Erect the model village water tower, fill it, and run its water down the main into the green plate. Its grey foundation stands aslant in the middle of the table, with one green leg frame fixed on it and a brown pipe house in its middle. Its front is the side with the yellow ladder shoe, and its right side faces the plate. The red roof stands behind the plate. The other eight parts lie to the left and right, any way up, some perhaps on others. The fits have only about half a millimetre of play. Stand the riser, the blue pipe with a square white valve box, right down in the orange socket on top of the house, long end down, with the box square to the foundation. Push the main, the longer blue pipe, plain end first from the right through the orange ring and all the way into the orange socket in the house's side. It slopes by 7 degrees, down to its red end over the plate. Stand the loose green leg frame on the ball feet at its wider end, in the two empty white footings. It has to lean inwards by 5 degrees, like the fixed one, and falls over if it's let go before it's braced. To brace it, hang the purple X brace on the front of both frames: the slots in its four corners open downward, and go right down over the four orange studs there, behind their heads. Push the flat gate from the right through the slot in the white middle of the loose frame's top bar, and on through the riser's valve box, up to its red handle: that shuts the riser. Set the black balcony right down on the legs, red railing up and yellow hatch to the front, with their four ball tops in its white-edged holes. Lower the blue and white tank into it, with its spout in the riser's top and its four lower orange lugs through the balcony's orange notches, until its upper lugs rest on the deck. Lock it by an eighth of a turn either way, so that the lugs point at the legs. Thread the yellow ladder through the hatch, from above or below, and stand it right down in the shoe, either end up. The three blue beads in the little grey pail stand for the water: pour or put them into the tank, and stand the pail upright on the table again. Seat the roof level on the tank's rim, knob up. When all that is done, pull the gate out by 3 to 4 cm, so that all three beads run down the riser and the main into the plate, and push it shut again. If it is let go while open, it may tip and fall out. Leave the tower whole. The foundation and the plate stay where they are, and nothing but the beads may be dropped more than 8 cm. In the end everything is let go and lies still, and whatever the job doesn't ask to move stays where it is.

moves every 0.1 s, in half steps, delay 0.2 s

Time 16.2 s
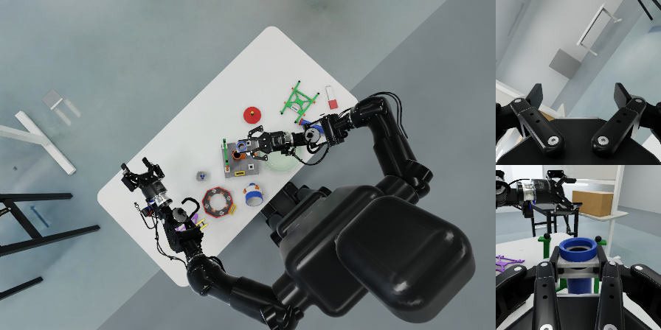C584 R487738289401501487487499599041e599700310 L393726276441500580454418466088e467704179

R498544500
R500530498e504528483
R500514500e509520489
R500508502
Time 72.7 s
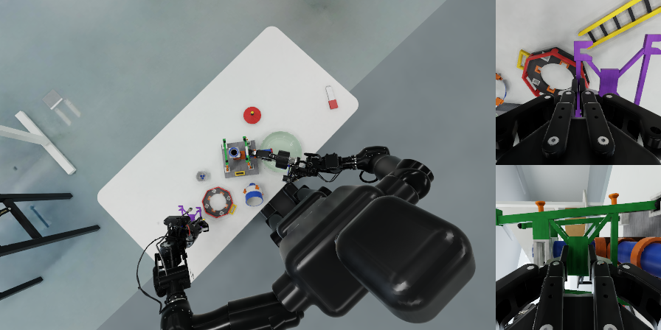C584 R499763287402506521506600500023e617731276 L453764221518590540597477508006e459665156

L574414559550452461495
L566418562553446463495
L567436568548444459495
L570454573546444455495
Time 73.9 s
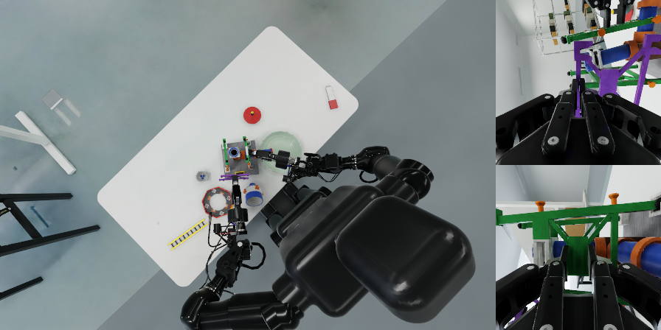C584 R499763287402506521506600500023e617731276 L488738264489513599503401513006e464697158

L501518534
L501508526
L499502514e512516497
L501498508e511512491
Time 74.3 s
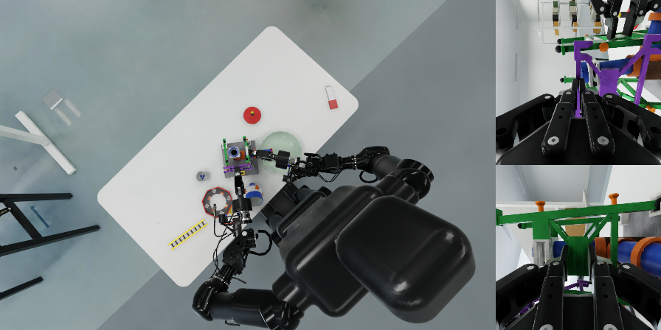C584 R499763287402506521506600500023e617731276 L489743270487512598497401512006e469707161

L502504498
L502504498
hold
hold
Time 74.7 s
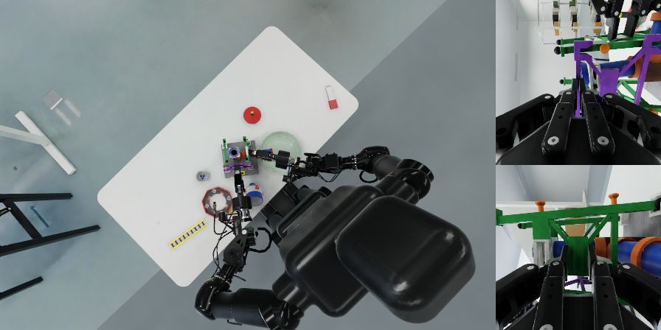C584 R499763287402506521506600500023e617731276 L489743271487512598497401512006e470709160

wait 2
L502502500
L504504500
L504510502
L502512504e521522488
L502514504e525524485
L500518500
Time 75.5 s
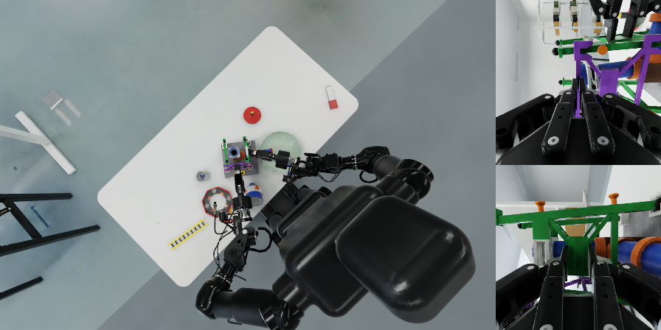C584 R499763287402506521506600500023e617731276 L489743272488511599498401511006e471710160

L500518500
L500512502
R500500500500500500514 L500510500502500500514e517516490
L502510500e519518488
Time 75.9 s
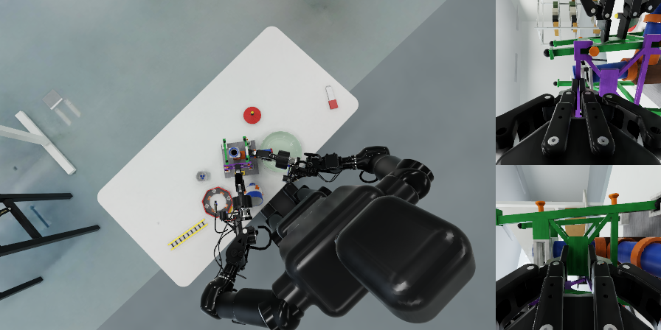C584 R499763287402506521506600500023e617731276 L489746272487512598497401512006e474713159

L502514498
R502502500500500500490 L502514498498500500492
R502502500500500500488 L500510498500500500491
R502504502500500500491 L500512498500500500494
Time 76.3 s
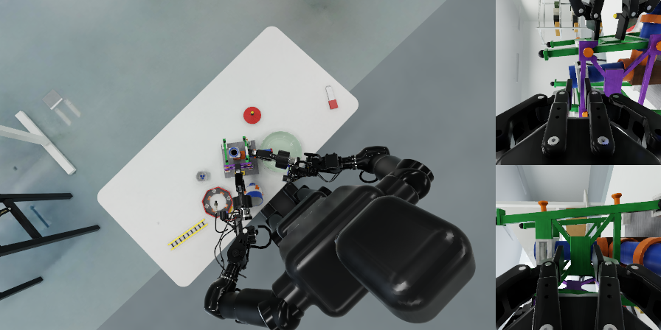C584 R499763287402505521505600500032e617731276 L489748272487511599498401511015e477715158

R500502500 L502512500e515512492
L502512500e517514490
L502510498
L502506498
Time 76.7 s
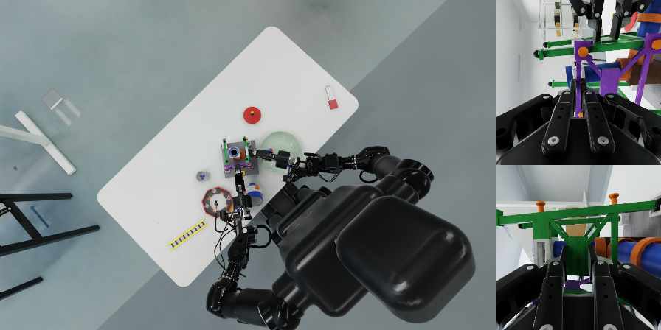C584 R499763287402505521505600500024e617731276 L489749272488510599498401510008e478716157

L500506498
L500506498
L500506498
L502506498
L502506498
L500506498
R500498500500500500510 L500506498498500500510
R500498500500500500510 L500506498498500500510
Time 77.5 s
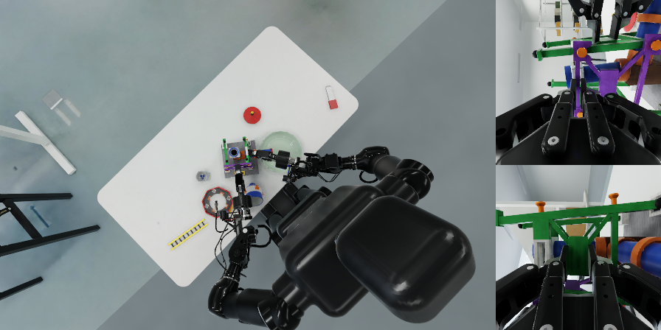C584 R499763287402505521505600500024e617731276 L489749272487510599498401510008e479717157

R500502500500500498507 L500502498498500500506
R502504502 L500498500
R514502499 L501494490
R524500498502502500500 L502490482502500500500e510500477
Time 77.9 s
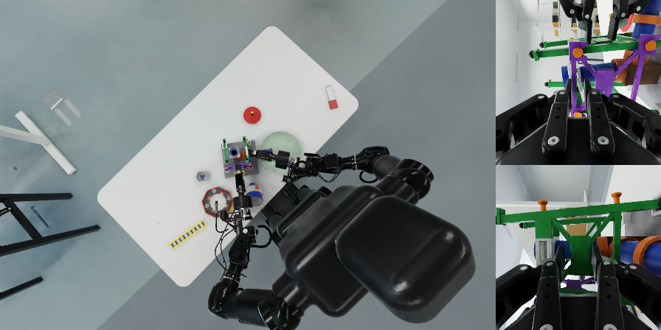C584 R499763287402505521505600499033e618731276 L490750272488512599498401512017e479717155

R547500489504498500500 L502486462e510492457
R563498484506494499500 L502486443502500496500
R557494486529480493500 L493464450493498489500
R541486488551466487500 L483442468486498481500
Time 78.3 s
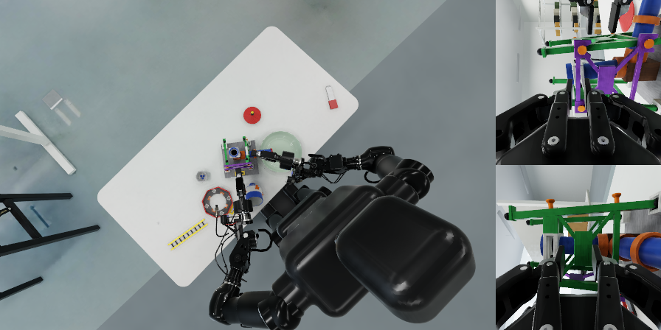C584 R506762286402504520504600502033e623728279 L490748265488511599497401510017e479714150

R540486502565456483517 L487432491480500486482
R545490508570452481517 L494442503475504490482
R557502522574454478511e533420571 L498450516480504502492
R563504530576456478500e532416561 L496458524485504516500
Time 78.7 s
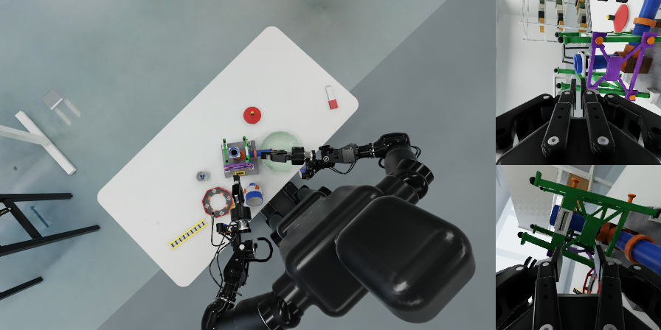C584 R515759285401511493507589545048e631717290 L489739262490528595484405526000e474706145

R575510543574456477500 L498468524491504515500
R579510544572454475500 L500472520495504513500e496506519
R587518550571452471500 L501484512499502506500e507514505
R591520549569450469500 L505492506
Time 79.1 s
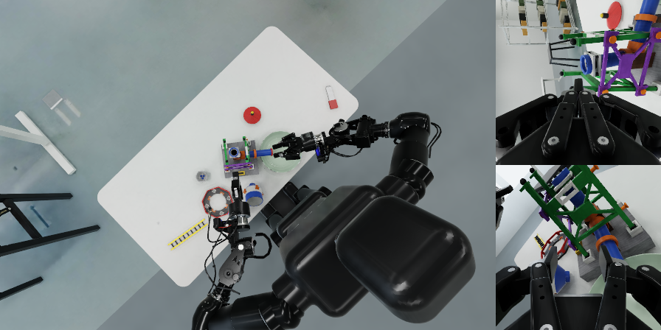C584 R529760291411536473496553585049e636700302 L487734265489536593494407536000e470703149

R596526553567452467500 L504498502
R598530555565452465500 L500496502
R603532562565452465500 L500496502
R603532570567452465500 L500496500e513514493
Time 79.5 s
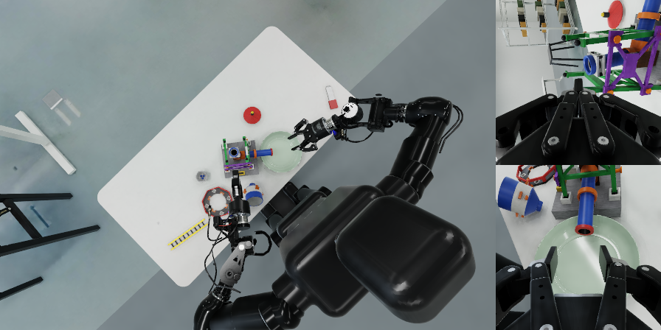C584 R546765300431566469473517595049e639686306 L488734266489536593494407535000e471704149

R603528580567452465500 Le517518492
R599522583565452467500
R593520587565450471500
R589518586561446472500
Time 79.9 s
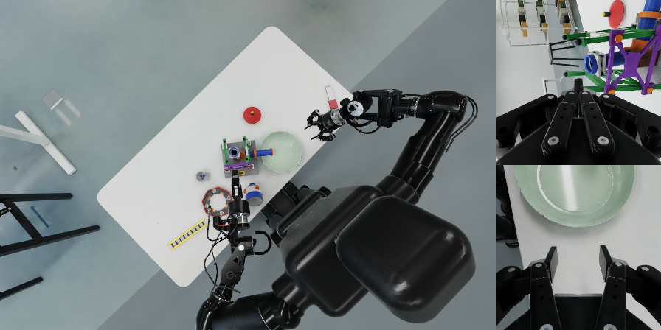C584 R569771317463593492437482575049e641676307 L488734266489536593494407535000e472706148

R582518580556442472500
R578522575553438471500 Le516516494
R571524563545438469500 Le518518494
R565526552535440468500e491496507
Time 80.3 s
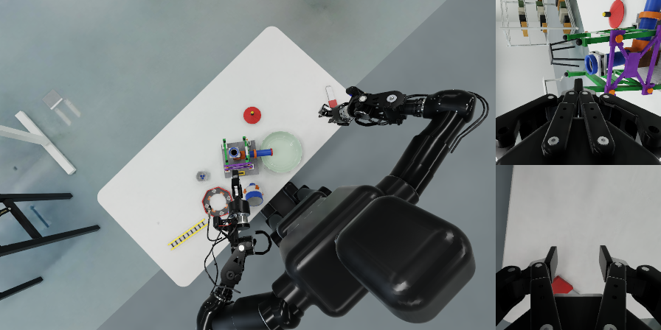C584 R586775334481596522408474530049e642672306 L488733266489535593495406535000e473706148

R555524547527446469500e487498509
R542520540523452474500
R523524532514466482500
R514534523507478487500 Le514514497
